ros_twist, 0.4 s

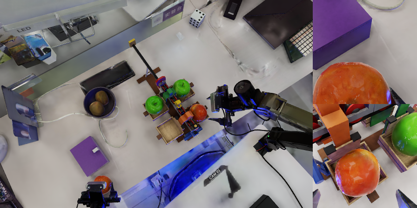R 283 -151 142, 44 55 -71, 78 -63 0, 82. L 332 397 39, 56 -43 -71, -61 -79 0, 73. Camera 277 158 1062, 17 -16 -97, -63 -77 1

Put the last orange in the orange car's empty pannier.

right_twist: {linear: {x: 0.002, y: -0.001, z: 0.000}, angular: {x: 0.00, y: 0.00, z: 0.00}}
right_gripper: {position: 0.082}
left_twist: {linear: {x: -0.001, y: -0.059, z: 0.121}, angular: {x: -0.02, y: -0.02, z: -0.14}}
left_gripper: {position: 0.033}
